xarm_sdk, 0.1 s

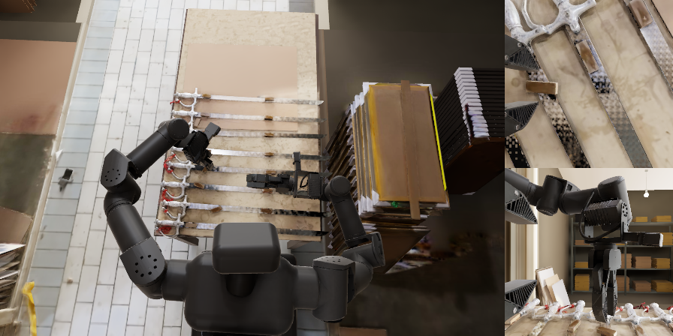R 350 15 196, 0 100 -1, 0 -1 -100, 68. L 447 211 54, 1 0 -100, -43 -90 0, 40. Camera 39 -21 1313, 31 2 -95, 8 -100 1
right.set_servo_cartesian([349.7, 15.0, 196.4, -90.4, 0.2, 0.0])
right.set_gripper_position(537)
left.set_servo_cartesian([446.6, 210.5, 53.7, -179.8, -0.5, -25.7])
left.set_gripper_position(318)

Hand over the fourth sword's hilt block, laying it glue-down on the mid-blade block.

right.set_servo_cartesian([349.7, 15.0, 196.4, -90.4, 0.1, 0.1])
right.set_gripper_position(529)
left.set_servo_cartesian([445.9, 208.2, 38.5, -179.9, -0.1, -27.7])
left.set_gripper_position(311)
